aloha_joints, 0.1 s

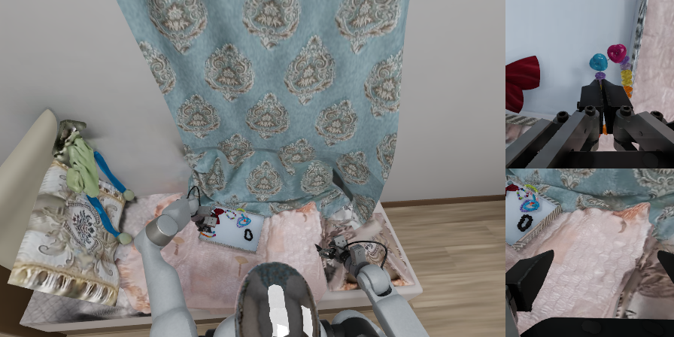R joints -105 43 56 128 47 -34 -8, 413 -315 275, 77 25 -58, 30 -95 -2, 98. L joints -25 -69 116 -45 -53 -14 48, 600 235 72, -1 -23 -97, -98 21 -4, 5. Camera -69 42 1345, 66 -4 -75, -7 -100 0
[-0.441, -1.209, 2.028, -0.784, -0.929, -0.240, 0.843, 0.05, -1.828, 0.756, 0.979, 2.229, 0.816, -0.595, -0.141, 1.00]

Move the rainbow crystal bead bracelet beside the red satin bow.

[-0.431, -1.216, 2.025, -0.766, -0.933, -0.242, 0.852, 0.00, -1.828, 0.756, 0.979, 2.229, 0.816, -0.595, -0.141, 1.00]
